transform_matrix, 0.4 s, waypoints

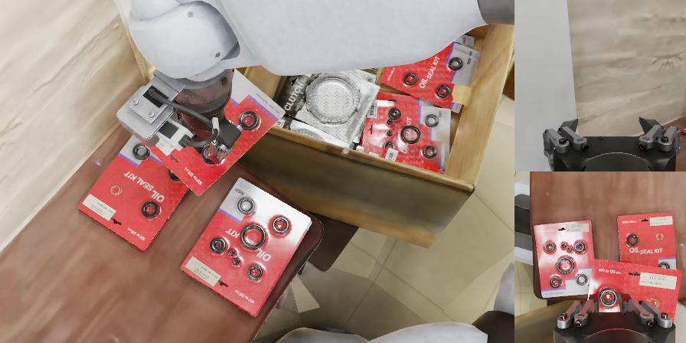R 414 -90 164, 1 3 -100, 96 28 2, 27. L 421 341 152, 94 -23 -27, -24 -97 1, 90. Camera 148 32 857, 28 -22 -94, -61 -79 0
right matrix: -0.285 0.959 0.008 0.414 0.958 0.284 0.029 -0.090 0.025 0.016 -1.000 0.164; gripper: 0.027
left matrix: 0.262 -0.236 0.936 0.421 -0.050 -0.972 -0.231 0.341 0.964 0.014 -0.267 0.152; gripper: 0.090

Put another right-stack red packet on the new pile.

right matrix: -0.452 0.892 -0.016 0.433 0.891 0.452 0.028 -0.001 0.032 -0.002 -0.999 0.107; gripper: 0.013
